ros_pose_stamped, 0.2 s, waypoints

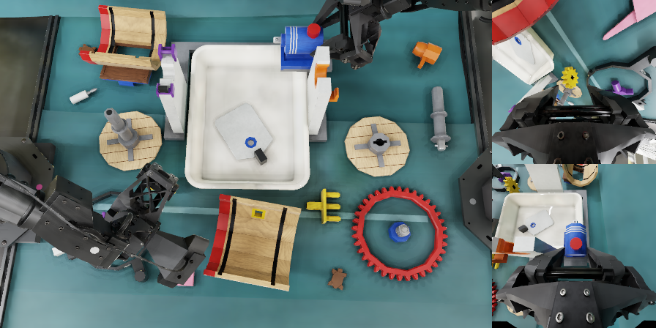R 279 -108 101, 0 70 -71, 100 1 1, 46. L -10 177 68, 50 -2 -87, -69 59 -41, 67. Camera -176 0 785, 30 2 -95, 3 -100 -1
right_pose: {position: {x: 0.2790, y: -0.1084, z: 0.1010}, orientation: {x: -0.651, y: -0.657, z: -0.271, w: 0.267}}
right_gripper: {position: 0.0456}
left_pose: {position: {x: -0.0099, y: 0.1771, z: 0.0677}, orientation: {x: -0.435, y: 0.863, z: -0.126, w: 0.226}}
left_gripper: {position: 0.0672}

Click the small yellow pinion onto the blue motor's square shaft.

right_pose: {position: {x: 0.2783, y: -0.1069, z: 0.1029}, orientation: {x: -0.647, y: -0.659, z: -0.272, w: 0.269}}
right_gripper: {position: 0.0337}
left_pose: {position: {x: -0.0156, y: 0.1739, z: 0.0716}, orientation: {x: -0.550, y: 0.795, z: -0.164, w: 0.196}}
left_gripper: {position: 0.0681}
